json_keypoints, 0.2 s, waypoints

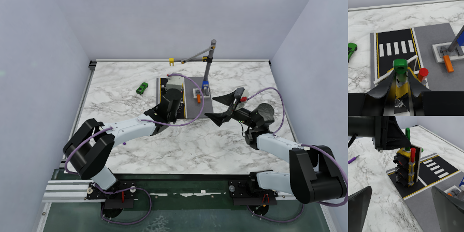R 303 -123 198, 49 87 8, 87 -49 1, 85. L 395 36 179, 97 -11 -22, -12 -99 -1, 14. Camera -108 40 840, 49 -1 -87, -1 -100 0
{"right": {"points": [244.3, -227.6, 188.7, 257.1, -97.6, 197.6, 348.6, -149.0, 198.8]}, "left": {"points": [278.5, 49.8, 205.7, 392.6, 19.4, 178.7, 396.6, 53.1, 178.9]}}

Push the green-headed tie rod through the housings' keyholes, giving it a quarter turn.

{"right": {"points": [244.6, -227.4, 189.1, 257.5, -97.1, 197.6, 349.6, -149.4, 198.8]}, "left": {"points": [277.6, 66.8, 207.9, 386.3, 21.6, 182.5, 392.3, 40.7, 182.4]}}
